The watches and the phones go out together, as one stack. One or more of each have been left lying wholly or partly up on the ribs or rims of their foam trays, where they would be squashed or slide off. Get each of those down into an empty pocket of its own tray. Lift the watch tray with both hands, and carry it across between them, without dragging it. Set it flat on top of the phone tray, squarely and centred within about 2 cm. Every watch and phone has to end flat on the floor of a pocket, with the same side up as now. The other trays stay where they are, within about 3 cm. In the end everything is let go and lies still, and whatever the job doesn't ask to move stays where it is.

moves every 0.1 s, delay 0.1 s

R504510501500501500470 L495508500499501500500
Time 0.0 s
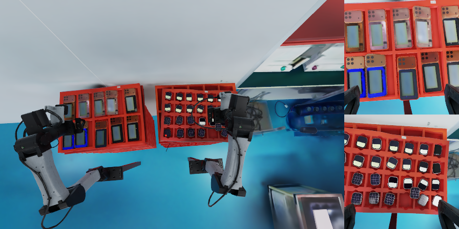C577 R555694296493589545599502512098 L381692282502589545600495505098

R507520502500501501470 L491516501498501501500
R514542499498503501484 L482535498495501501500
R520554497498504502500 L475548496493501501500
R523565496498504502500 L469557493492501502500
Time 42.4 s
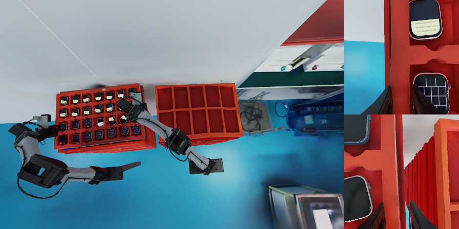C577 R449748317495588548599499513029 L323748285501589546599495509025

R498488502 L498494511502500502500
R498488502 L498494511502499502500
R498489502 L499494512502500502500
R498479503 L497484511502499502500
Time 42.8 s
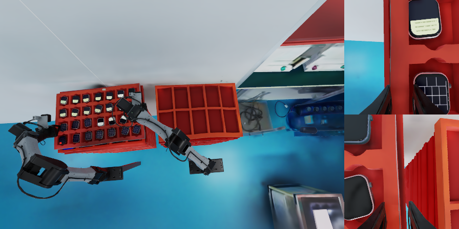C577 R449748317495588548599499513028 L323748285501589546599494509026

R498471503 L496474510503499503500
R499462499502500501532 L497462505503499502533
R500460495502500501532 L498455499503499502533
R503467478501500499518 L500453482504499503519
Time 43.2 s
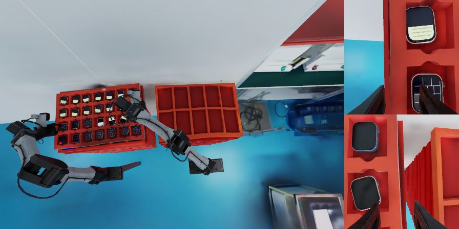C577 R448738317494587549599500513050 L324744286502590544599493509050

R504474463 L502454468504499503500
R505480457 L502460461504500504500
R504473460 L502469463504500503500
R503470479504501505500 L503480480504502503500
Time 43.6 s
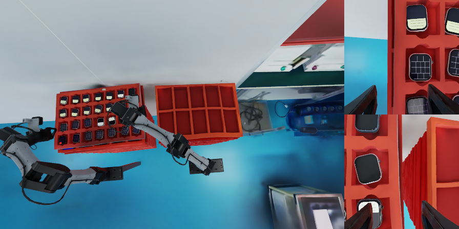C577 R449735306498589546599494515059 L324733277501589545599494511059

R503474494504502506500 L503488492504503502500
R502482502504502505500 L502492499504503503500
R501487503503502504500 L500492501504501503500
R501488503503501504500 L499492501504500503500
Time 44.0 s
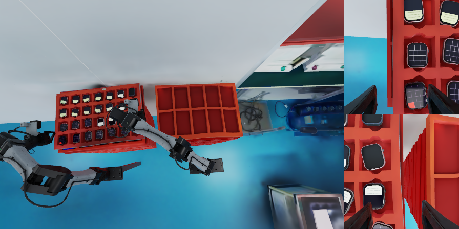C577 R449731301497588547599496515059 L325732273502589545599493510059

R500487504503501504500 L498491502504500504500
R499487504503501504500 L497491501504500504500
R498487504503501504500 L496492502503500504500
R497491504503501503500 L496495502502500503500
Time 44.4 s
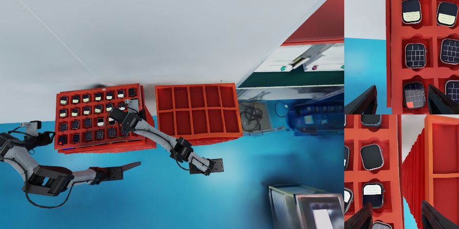C577 R450730301497588547599496514059 L326730273501589546599494509059

R498495503502500502500 L497499502
R498498502
hold
hold
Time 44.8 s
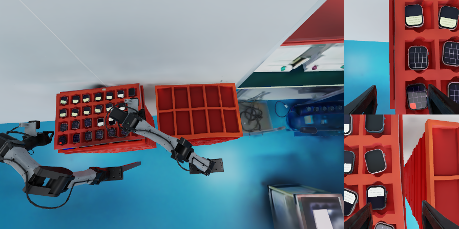C577 R449728302495587549599498513059 L325729273499588548600496509059

hold
hold
hold
hold
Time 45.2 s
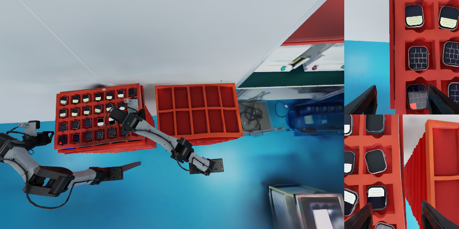C577 R449728302495587549599499513059 L325729273499588548600496509059

hold
hold
hold
hold
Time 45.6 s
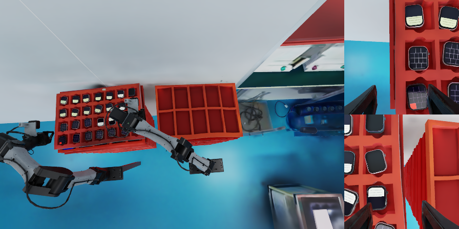C577 R449728302495587549599499513059 L325729273499588548600496509059

hold
hold
hold
hold
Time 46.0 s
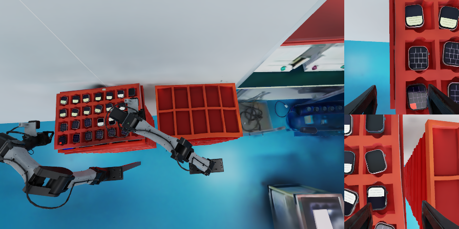C577 R449728302495587549599499514059 L325729273499588548600496509059

done
